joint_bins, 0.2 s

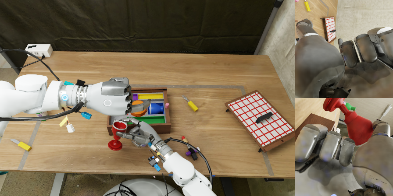R joints -68 -29 -33 -104 16 8 4, 418 92 152, -7 100 4, -89 -8 46, 52, tips -69 -134 229, -67 -200 230, -31 -147 129, -10 -149 125, 9 -156 118. L joints 39 44 1 -130 92 -64 28, 420 24 356, 73 -44 -52, -25 -88 40, 73, tips -60 123 220, -61 210 220, -20 149 122, 1 151 118, 20 157 110. Camera 26 -13 889, 59 0 -80, -1 -100 0

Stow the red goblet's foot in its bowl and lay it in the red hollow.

125 126 138 114 157 104 134 14 128 128 128 128 128 128 128 128 128 128 128 128 128 128 128 128 131 130 128 127 131 129 204 128 128 128 128 128 128 128 128 128 128 128 128 128 128 128
